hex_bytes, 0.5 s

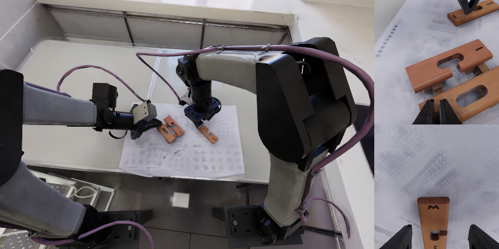R 70 511 260, 14 98 -14, 74 -1 67, 44. L -90 510 251, 82 53 20, 24 -2 -97, 4. Camera 552, 3 90 44, 100 -3 0

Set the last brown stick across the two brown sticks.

7FE7FE8298037F88017E97FB8067FE800800800F78
